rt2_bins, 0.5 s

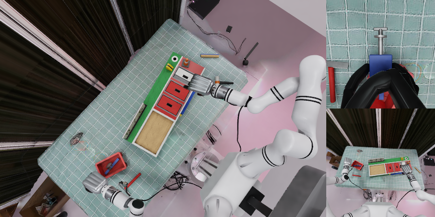R 389 -244 181, 6 31 -95, 95 26 14, 55, tips -26 86 130, -44 129 153, -31 77 82, -45 76 74, -65 69 67. L 477 418 105, 2 10 -99, 100 0 2, 35, tips 21 93 121, 46 120 144, 39 79 96, 49 70 65, 58 73 48. Camera 351 26 1123, 10 -11 -99, -77 -63 -1

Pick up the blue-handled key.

0 128 128 128 128 128 128 104 128 128 128 128 128 128 128 128 128 128 128 128 128 128 128 125 85 157 98 123 132 255 128 128 128 128 128 128 128 128 128 128 128 128 128 128 128
